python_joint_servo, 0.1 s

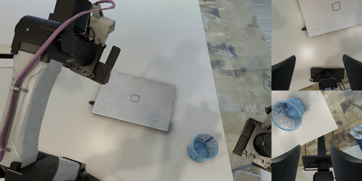R joints 4 87 91 -77 1 7, 282 -209 217, 28 -1 -96, -6 -100 -1, 55. L joints 10 85 112 -88 4 9, 273 272 318, 49 1 -87, 0 -100 -1, 87. Camera 41 16 807, 42 22 -88, 46 -89 0
right.servo_j([0.071, 1.523, 1.583, -1.349, 0.026, 0.127])
right.gripper.move(0.055)
left.servo_j([0.177, 1.483, 1.948, -1.531, 0.076, 0.163])
left.gripper.move(0.087)

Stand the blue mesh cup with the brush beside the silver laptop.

right.servo_j([0.178, 1.615, 1.478, -1.255, 0.057, 0.325])
right.gripper.move(0.042)
